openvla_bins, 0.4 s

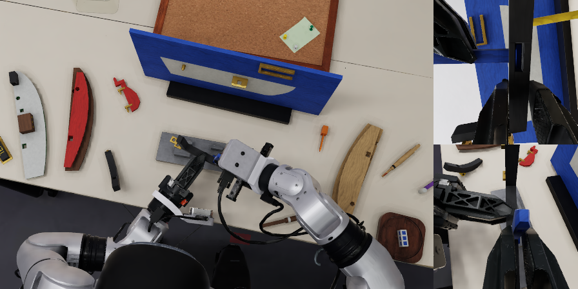R 8 28 824, -70 -25 67, 45 -88 15, 7. L -29 26 863, 61 -78 16, -10 12 99, 16. Camera 940, 0 -26 -96

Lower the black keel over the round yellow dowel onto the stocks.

128 128 128 128 130 128 0 128 128 128 128 128 128 0
